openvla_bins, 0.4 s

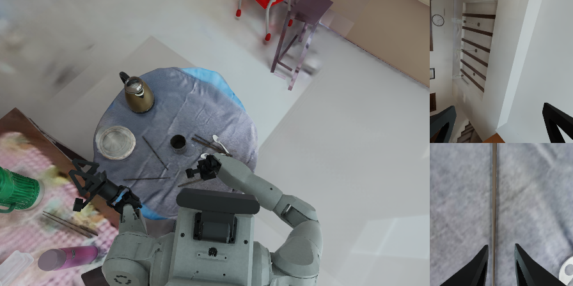R -65 162 1365, -32 39 86, -31 -90 30, 27. L -421 74 800, -61 -63 -48, 40 27 -87, 89. Camera 1403, 2 -34 -94

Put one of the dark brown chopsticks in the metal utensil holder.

125 138 152 127 128 128 79 128 128 128 128 128 128 252
